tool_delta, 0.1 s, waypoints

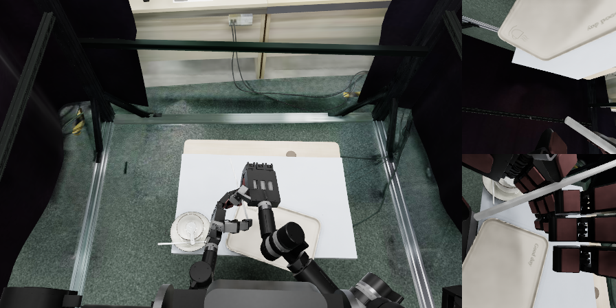R 31 1218 519, -85 28 46, 53 57 63, 13, tips -21 93 160, -35 110 140, -41 124 111, -38 144 87. L 62 1262 423, 64 -50 58, -23 -85 -48, 118, tips -32 -92 163, 55 -217 211, 51 -244 186, 49 -261 153. Camera 1524, 0 87 49, 100 0 0

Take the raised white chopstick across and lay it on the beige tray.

R522499510499500500499t499500500i501500500m500501501 L500500500500500500499t500500500m500500500
